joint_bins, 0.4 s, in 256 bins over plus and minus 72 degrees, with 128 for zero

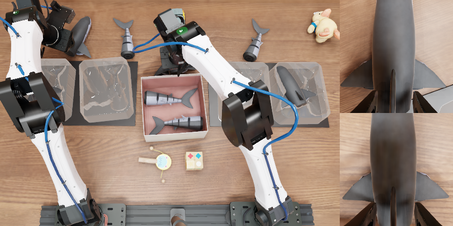R joints 31 139 124 -61 5 21, 471 1 72, 25 3 -97, 14 -99 0, 36. L joints 16 143 128 -57 14 34, 548 360 72, 35 -16 -92, -36 -93 2, 34. Camera 28 38 907, 31 -2 -95, -1 -100 1

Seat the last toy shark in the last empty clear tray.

128 128 127 128 128 128 101 128 128 128 128 128 128 94
